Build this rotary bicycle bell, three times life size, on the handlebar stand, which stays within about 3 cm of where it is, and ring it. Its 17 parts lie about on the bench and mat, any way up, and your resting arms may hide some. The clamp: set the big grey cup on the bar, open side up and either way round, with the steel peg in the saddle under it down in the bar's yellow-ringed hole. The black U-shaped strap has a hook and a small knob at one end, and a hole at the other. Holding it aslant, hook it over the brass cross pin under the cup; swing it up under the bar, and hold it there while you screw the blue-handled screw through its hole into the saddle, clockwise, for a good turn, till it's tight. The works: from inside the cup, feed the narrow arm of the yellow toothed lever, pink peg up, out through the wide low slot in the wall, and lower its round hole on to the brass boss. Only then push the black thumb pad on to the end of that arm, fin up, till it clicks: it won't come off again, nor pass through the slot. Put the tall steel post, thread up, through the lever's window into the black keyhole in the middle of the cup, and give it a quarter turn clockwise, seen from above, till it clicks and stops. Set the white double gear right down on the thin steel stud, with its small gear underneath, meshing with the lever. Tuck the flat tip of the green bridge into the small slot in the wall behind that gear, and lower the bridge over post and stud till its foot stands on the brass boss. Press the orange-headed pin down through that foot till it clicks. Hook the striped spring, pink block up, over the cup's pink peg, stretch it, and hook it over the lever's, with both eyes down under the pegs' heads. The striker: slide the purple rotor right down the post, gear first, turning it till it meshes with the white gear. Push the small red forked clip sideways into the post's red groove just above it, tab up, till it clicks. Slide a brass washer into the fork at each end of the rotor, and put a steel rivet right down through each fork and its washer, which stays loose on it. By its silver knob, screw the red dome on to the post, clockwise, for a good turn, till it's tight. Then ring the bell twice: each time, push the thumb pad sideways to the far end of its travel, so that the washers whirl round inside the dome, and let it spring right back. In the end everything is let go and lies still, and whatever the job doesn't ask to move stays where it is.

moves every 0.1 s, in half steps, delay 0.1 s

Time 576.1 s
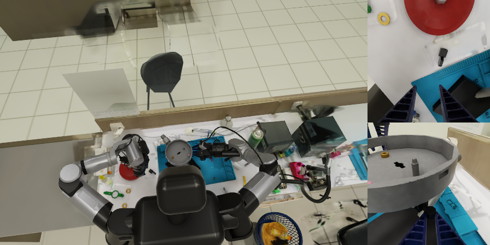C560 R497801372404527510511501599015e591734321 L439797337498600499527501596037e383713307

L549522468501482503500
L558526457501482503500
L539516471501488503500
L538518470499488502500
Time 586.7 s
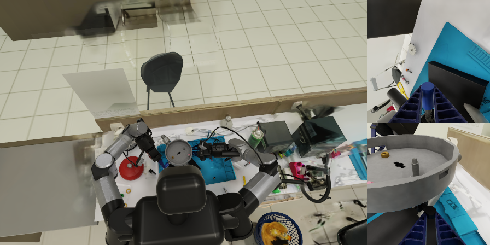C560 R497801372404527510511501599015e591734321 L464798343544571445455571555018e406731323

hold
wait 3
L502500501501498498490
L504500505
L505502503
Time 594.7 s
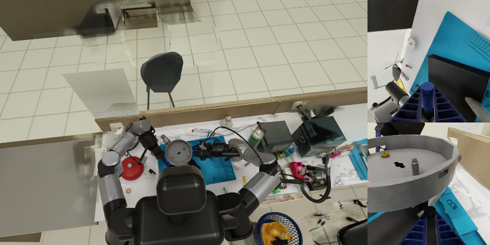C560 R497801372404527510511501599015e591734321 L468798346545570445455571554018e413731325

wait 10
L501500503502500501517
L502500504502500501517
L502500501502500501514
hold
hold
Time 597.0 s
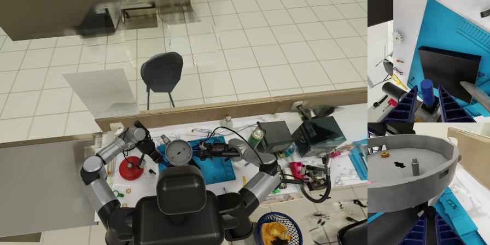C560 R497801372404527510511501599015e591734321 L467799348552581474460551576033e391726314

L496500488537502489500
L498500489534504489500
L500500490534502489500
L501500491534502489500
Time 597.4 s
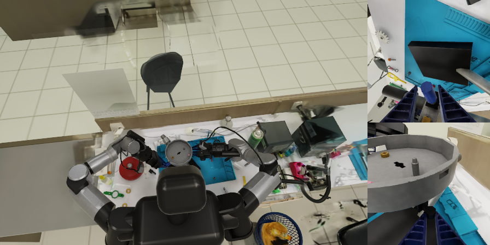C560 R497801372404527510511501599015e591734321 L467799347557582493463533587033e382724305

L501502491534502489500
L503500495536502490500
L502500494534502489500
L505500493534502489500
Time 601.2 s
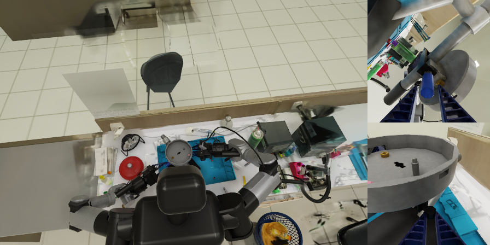C560 R497801372404527510511501599015e591734321 L470797350578501562456429556033e377752278

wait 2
L502498501502500501467
L500498500500500500467
L500498500500500500481
L500500500500500500484
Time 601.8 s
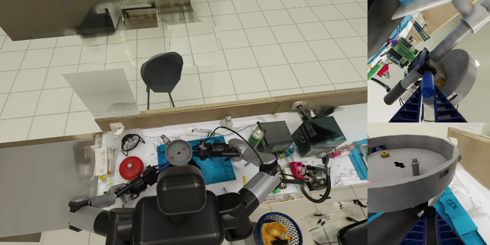C560 R497801372404527510511501599015e591734321 L470797350578501562457429556018e377752278

L500500500500500500484
L500500500500500500484
L500500500
hold
L500498500
L500498500
L502500501537500530490
L502500501574500558490
L501498503584500565490
L501498503583500566490
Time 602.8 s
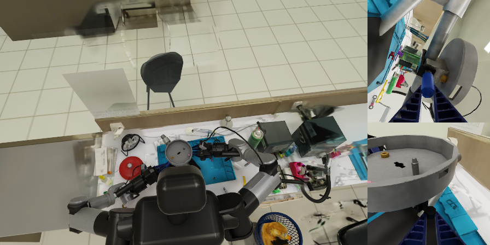C560 R497801372404527510511501599015e591734321 L470797350579500562487402517018e377753275

L502498501583500566490
L502498501584500565490
L502498501584500565490
L502498501583500566490
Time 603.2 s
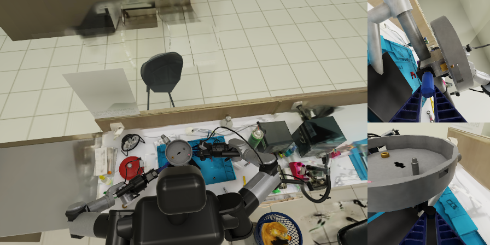C560 R497801372404527510511501599015e591734321 L470797350579501562535418456018e377755269

L502498501583500566490
L502498501586500566490
L502498501586500566490
L502498501584500565490
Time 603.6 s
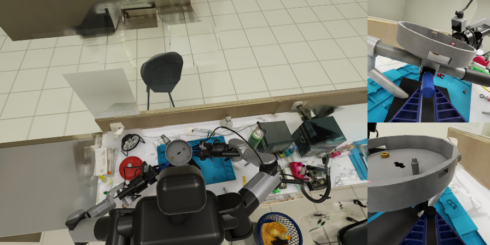C560 R497801372404527510511501599015e591734321 L470797350579501562561486422018e380760262

L502498501584500565490
L502498501584500565490
L502498501584500565490
L502498501584500565490
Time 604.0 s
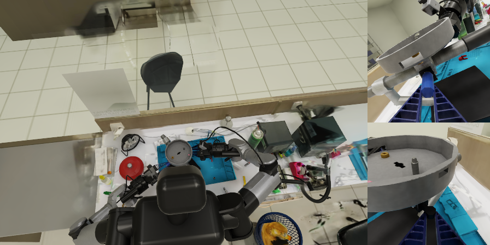C560 R497801372404527510511501599015e591734321 L471797351579501562543571444018e385766254

L502498501584500565490
L502498501584500565490
L502498501584500565490
L502500501584500565490
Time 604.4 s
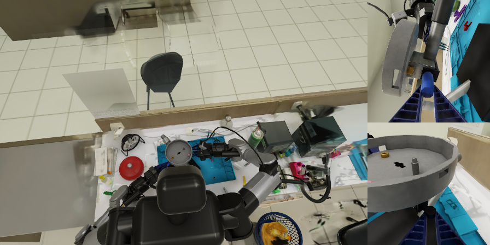C560 R497801372404527510511501599015e591734321 L471797351579501562503600494018e391771249

L502500501586500566490e538526483
L502500501584500565490
L502500501547500534490
L500500500510500507490e517510492
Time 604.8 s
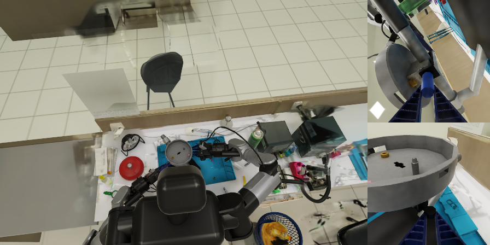C560 R497801372404527510511501599015e591734321 L471797351579501562465582544018e397775246

hold
hold
L501500498500500500514
L501500498500500500513
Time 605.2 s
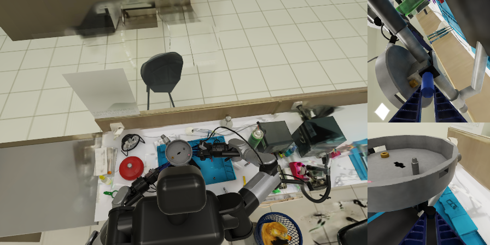C560 R497801372404527510511501599015e591734321 L471797351579501562464582544019e399776246

L500500500500500500511
hold
hold
hold
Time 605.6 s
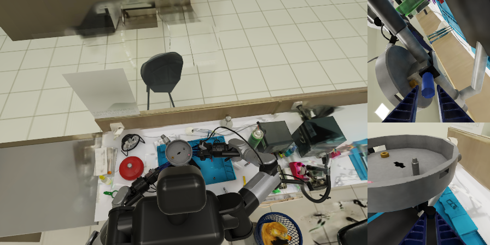C560 R497801372404527510511501599015e591734321 L471797351579501562464582544030e398775246

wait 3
L500500500466498472500e503500495
L500500500430498443500e484490501
L500500500420498436500
L501500498419502437500
L504498498419502437500
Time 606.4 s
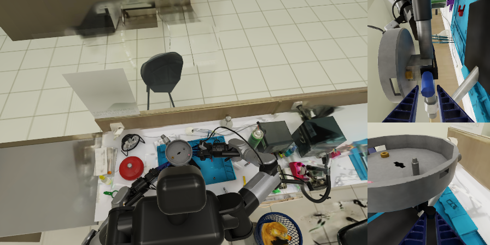C560 R497801372404527510511501599015e591734321 L471797351578500563514597482030e393772248

L503498499421500439500
L504498498422500437500
L504500498420500436500
L503502499419502437500
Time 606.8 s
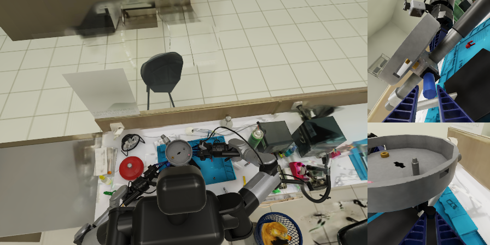C560 R497801372404527510511501599015e591734321 L471797351578500563550561438030e387767253

L501500498419502437500
L500500500421500439500
L501502498421500439500
L502502501419502437500
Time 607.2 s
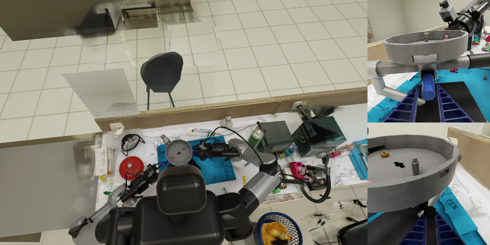C560 R497801372404527510511501599015e591734321 L471796351578500563562487423030e381762259

L500504500419502437500
L500504500419500437500
L500504500419500437500
L500502500421500439500
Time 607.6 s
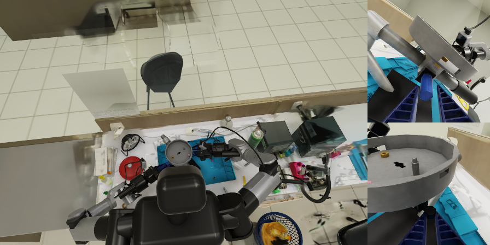C560 R497801372404527510511501599015e591734321 L471797351578500562538420453030e378758267

L498502499421500439500
L498504499419500437500e492478543
L497504501419500437500e497480544
L500504500455502467500
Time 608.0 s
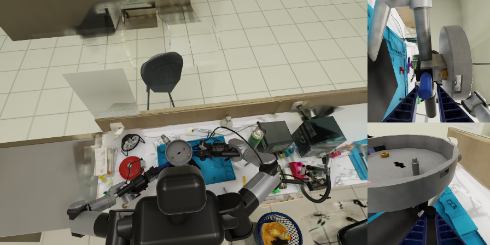C560 R497801372404527510511501599015e591734321 L471797351578500562492401510030e377754274

L500504500490502493500
hold
hold
L499500502502500501471
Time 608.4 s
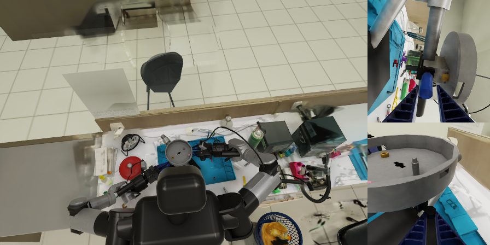C560 R497801372404527510511501599015e591734321 L471797351579500562489402515024e377753276

L499500502502500501471
L500500500500500500484
L500500500500500500484
L500500500500500500484
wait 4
L500500500532500527490
L500500500566500552490
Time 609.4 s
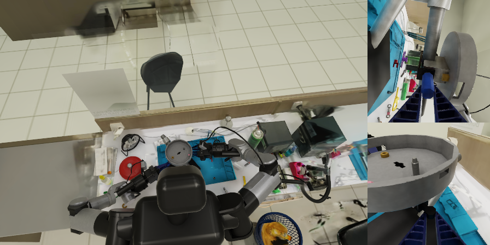C560 R497801372404527510511501599015e591734321 L471797351579501562497400504018e377754275

L499500502576500559490
L501500503576500559490
L502498501574498558490
L500498500574498558490
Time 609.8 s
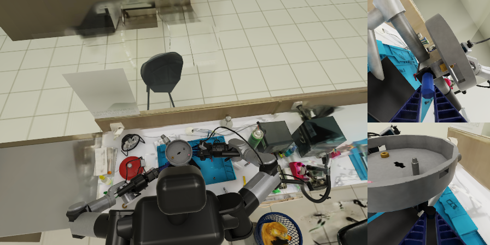C560 R497801372404527510511501599015e591734321 L471797351579501562540423450018e378756270

L502498501576500559490
L501498503576500559490
L500498500574500558490
L502498501574500558490
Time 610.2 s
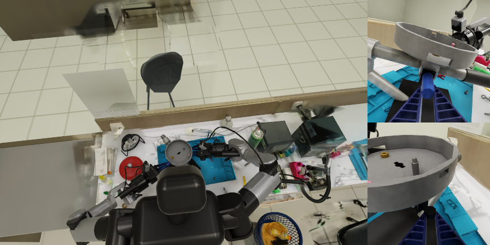C560 R497801372404527510511501599015e591734321 L472797351579501561561494421018e381761262

L502498501574500558490
L502498501576498559490
L502498501576498559490
L502498501574500558490
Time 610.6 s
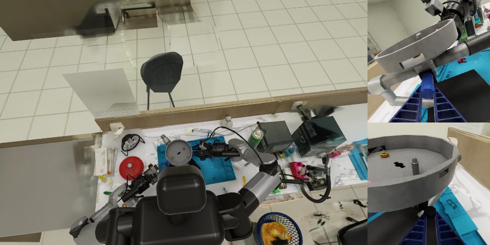C560 R497801372404527510511501599015e591734321 L472797351579501562548563438018e385766256

L502498501574500558490
L502498501577500557490
L502498501577500557490
L502498501574500558490e525518485
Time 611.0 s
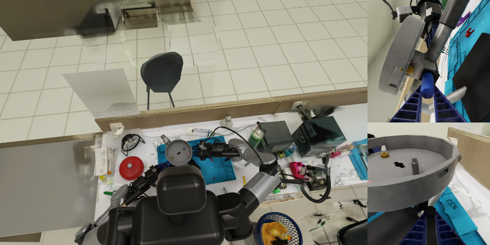C560 R497801372404527510511501599015e591734321 L472797352578501562515597480019e390770252

L502498501542500534490e511506495
L500500500510500507490
hold
hold
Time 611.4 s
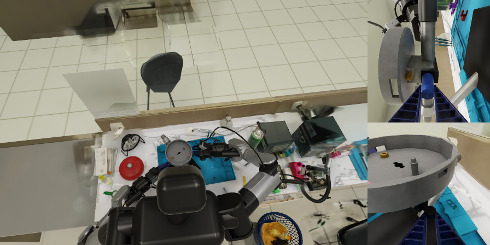C560 R497801372404527510511501599015e591734321 L472797352578501562501600498019e392772250

hold
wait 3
L500500500500500500514
L500500500500500500514
L500500500500500500512
